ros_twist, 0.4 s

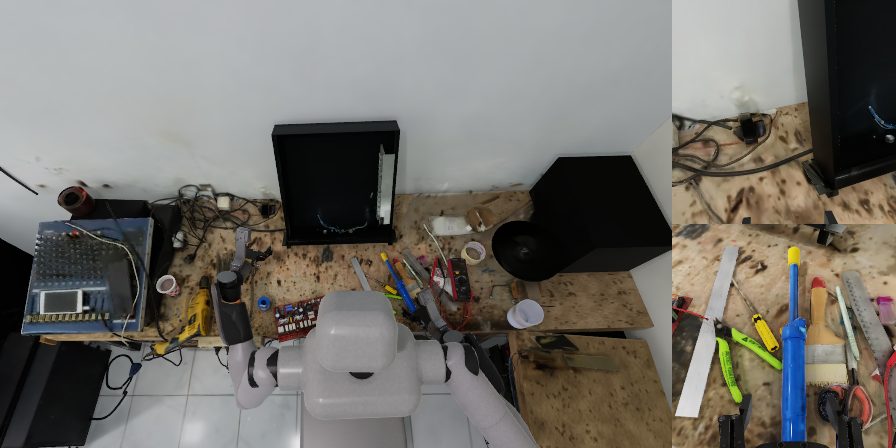R 252 -231 61, 67 29 -69, 39 -92 0, 70. L 465 341 159, 79 -18 -59, -24 -97 -3, 70. Camera -112 46 1345, 49 0 -87, -2 -100 -2

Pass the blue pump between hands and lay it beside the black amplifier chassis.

right_twist: {linear: {x: 0.019, y: -0.005, z: -0.038}, angular: {x: 0.00, y: 0.00, z: 0.02}}
right_gripper: {position: 0.038}
left_twist: {linear: {x: 0.000, y: 0.000, z: 0.000}, angular: {x: 0.00, y: 0.00, z: 0.00}}
left_gripper: {position: 0.070}
